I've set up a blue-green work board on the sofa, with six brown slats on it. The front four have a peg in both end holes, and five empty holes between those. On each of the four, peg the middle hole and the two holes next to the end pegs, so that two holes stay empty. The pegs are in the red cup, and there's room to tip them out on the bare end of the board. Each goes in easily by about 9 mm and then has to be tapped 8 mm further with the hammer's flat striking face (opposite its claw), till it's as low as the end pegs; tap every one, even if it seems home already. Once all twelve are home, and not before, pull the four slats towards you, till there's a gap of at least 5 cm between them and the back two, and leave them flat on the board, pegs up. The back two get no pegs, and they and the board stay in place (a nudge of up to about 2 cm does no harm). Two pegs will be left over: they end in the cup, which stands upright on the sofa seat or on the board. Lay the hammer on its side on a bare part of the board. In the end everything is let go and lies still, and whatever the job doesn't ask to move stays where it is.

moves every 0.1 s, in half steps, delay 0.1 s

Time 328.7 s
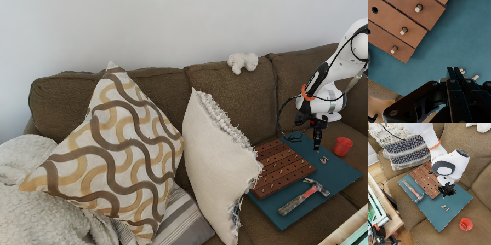C537 R674692458508596475542520588004e650535409

R443470421505474550496
R443476421505474548496
R443478423505472548496
R445480423505472548496
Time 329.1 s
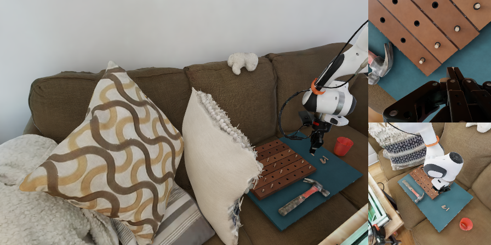C537 R664691451487597478524524594004e663528408

R445482423504472546496
R447484422504472546496
R447486420504472546496
R445490421504472546496
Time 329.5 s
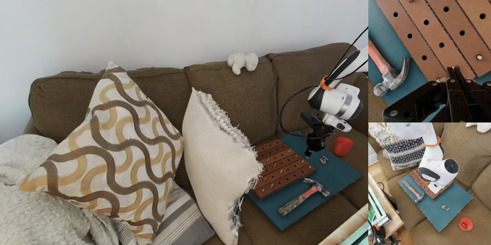C537 R656690445467592479504523597004e676526407

R444492419504472544496
R442496417502472544496
R440502416501472547496
R437506414499472549496
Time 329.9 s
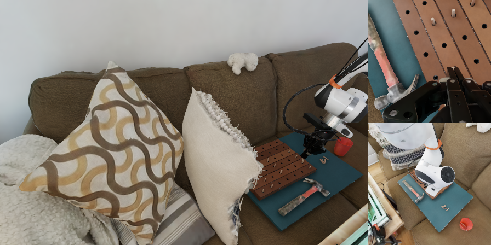C537 R649688440453586478487518598004e687527406

R435510414499472549496
R433510415499472549496
R434518419499474549496
R437524424501474547496
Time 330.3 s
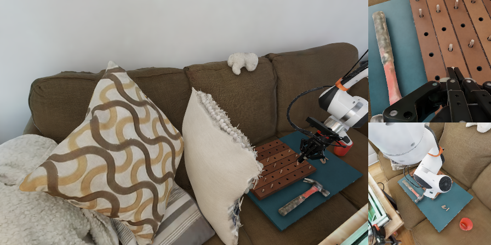C537 R640687432438574474470509595004e696532405

R454526439498480533496
R463536446495482527496
R470538451494484523496
R470540451494484523496
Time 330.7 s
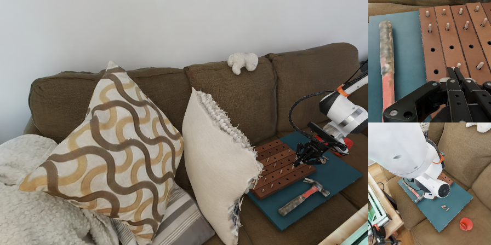C537 R635691429430565470461501592004e701540406

R475536452493486520496
R481536455493490516496
R486532458492492510496
R490524459491494508496
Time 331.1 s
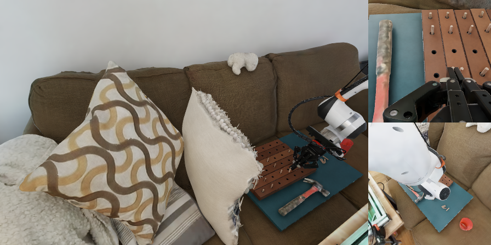C537 R633694428428562469459497591004e702545407

R490520459491494506496
R492518457491494506496
R494518454491494504496
R494518454489494504496
